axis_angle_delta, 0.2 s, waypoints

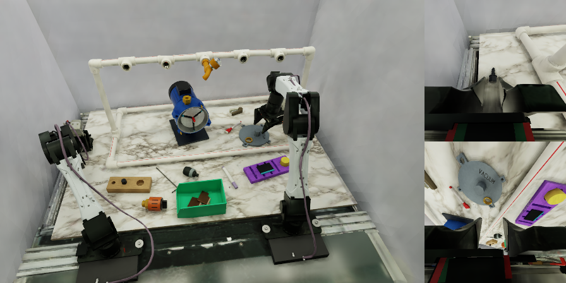R 432 -303 119, 16 2 -99, -92 -36 -16, 49. L 554 491 17, 98 -10 -15, -10 -99 0, 32. Camera -425 22 886, 71 -9 -70, -12 -99 0

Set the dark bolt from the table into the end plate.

right position: 2.6 -0.4 0.2; rotation: 0.16 0.04 -0.99 16.3; gripper: 4.8
left position: -0.2 0.1 -0.3; rotation: 0.29 0.93 0.21 0.6; gripper: 0.0
